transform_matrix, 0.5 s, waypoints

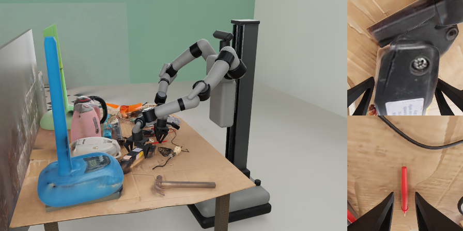R 389 14 16, 14 0 -99, -1 100 0, 31. L 558 190 36, 0 0 -100, -71 70 0, 86. Camera 914 1700 813, -32 -88 -34, -94 34 0
right matrix: -0.990 -0.009 0.144 0.389 -0.009 1.000 -0.004 0.014 -0.144 -0.005 -0.990 0.016; gripper: 0.031
left matrix: -0.700 -0.714 0.000 0.558 -0.714 0.700 -0.003 0.190 0.002 -0.002 -1.000 0.036; gripper: 0.086

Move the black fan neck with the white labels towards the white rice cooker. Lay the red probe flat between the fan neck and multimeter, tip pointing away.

right matrix: -0.990 -0.009 0.144 0.389 -0.009 1.000 -0.004 0.015 -0.144 -0.005 -0.990 0.029; gripper: 0.036
left matrix: -0.702 -0.712 0.001 0.558 -0.712 0.702 -0.005 0.188 0.003 -0.004 -1.000 0.047; gripper: 0.090
